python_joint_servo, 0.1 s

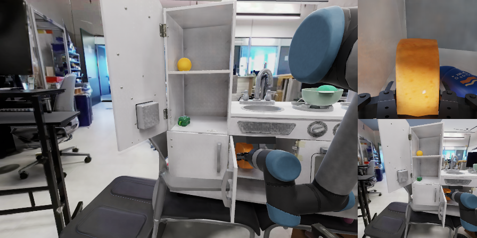R joints -193 -13 90 -235 -97 3, 770 -72 72, 87 -33 -36, -36 -93 -1, 37. Camera 212 401 415, 92 -29 -25, -30 -95 -3
arm.servo_j([-3.369, -0.231, 1.575, -4.109, -1.696, 0.056])
arm.gripper.move(0.037)

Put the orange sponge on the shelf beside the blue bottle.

arm.servo_j([-3.373, -0.209, 1.555, -4.134, -1.688, 0.040])
arm.gripper.move(0.000)
